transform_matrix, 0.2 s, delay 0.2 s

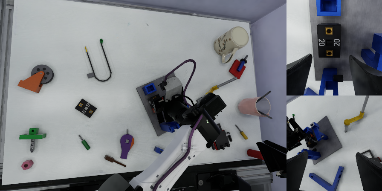R 198 -297 267, 91 18 -38, -3 -86 -50, 82. L 331 -25 93, 48 20 -85, 42 -91 2, 65. Camera 297 199 700, 12 -23 -97, -2 -97 23
right matrix: 0.420 -0.033 0.907 0.198 -0.467 -0.865 0.185 -0.297 0.778 -0.501 -0.379 0.267; gripper: 0.082
left matrix: 0.774 0.416 0.478 0.331 0.363 -0.909 0.203 -0.025 0.519 0.017 -0.855 0.093; gripper: 0.065

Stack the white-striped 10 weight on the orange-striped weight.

right matrix: 0.420 -0.032 0.907 0.198 -0.467 -0.865 0.186 -0.296 0.778 -0.501 -0.378 0.267
left matrix: 0.777 0.417 0.471 0.329 0.361 -0.909 0.210 -0.024 0.516 0.007 -0.857 0.095; gripper: 0.066
